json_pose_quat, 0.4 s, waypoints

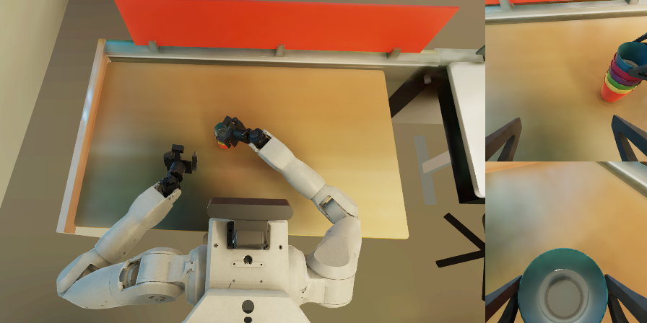R 595 97 178, 41 74 -53, 88 -48 0, 81. L 466 256 233, 84 -10 -53, -12 -99 -1, 89. Camera 54 18 1423, 30 -1 -95, 1 -100 1
{"right": {"position": [0.595, 0.097, 0.178], "rotation": [0.246, -0.753, -0.445, -0.417], "gripper": 0.081}, "left": {"position": [0.466, 0.256, 0.233], "rotation": [0.026, 0.874, -0.053, 0.483], "gripper": 0.089}}

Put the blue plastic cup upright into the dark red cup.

{"right": {"position": [0.596, 0.093, 0.188], "rotation": [0.250, -0.754, -0.443, -0.416], "gripper": 0.090}, "left": {"rotation": [0.026, 0.873, -0.053, 0.484], "gripper": 0.090}}
